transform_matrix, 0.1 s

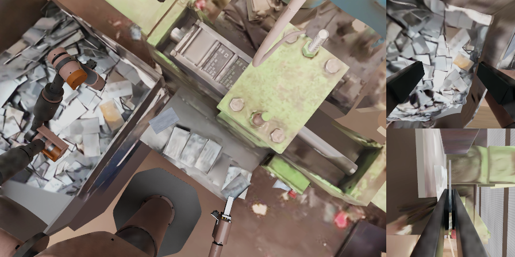R 328 -228 22, 97 24 0, 0 0 100, 2. L 448 422 215, 1 2 -100, 1 -100 -2, 78. Camera 404 -13 1329, 7 4 -100, 51 -86 0
right matrix: -0.242 0.001 0.970 0.328 0.970 -0.001 0.242 -0.228 0.001 1.000 -0.001 0.022; gripper: 0.002
left matrix: 1.000 0.007 0.006 0.448 0.007 -1.000 0.016 0.422 0.006 -0.016 -1.000 0.215; gripper: 0.078

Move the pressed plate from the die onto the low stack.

right matrix: -0.241 -0.004 0.970 0.328 0.970 -0.003 0.241 -0.230 0.002 1.000 0.004 0.021; gripper: 0.000
left matrix: 1.000 0.007 0.007 0.448 0.007 -1.000 0.015 0.422 0.007 -0.015 -1.000 0.215
